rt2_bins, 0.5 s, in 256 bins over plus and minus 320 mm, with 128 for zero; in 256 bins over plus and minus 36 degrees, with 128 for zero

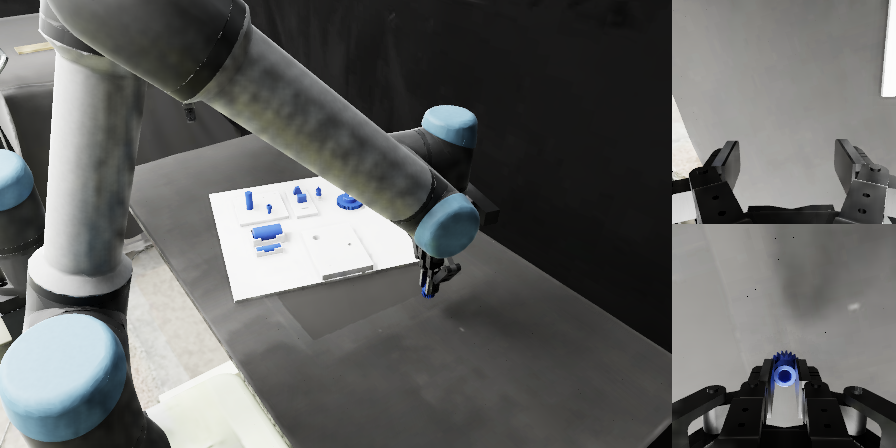R 544 -259 73, 0 0 -100, -29 -96 0, 14. L 430 446 169, 1 0 -100, -31 -95 0, 60. Camera 19 -702 660, 49 66 -57, 81 -59 0

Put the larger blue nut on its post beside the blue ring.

0 172 203 128 128 127 129 255 128 128 128 128 128 128 76
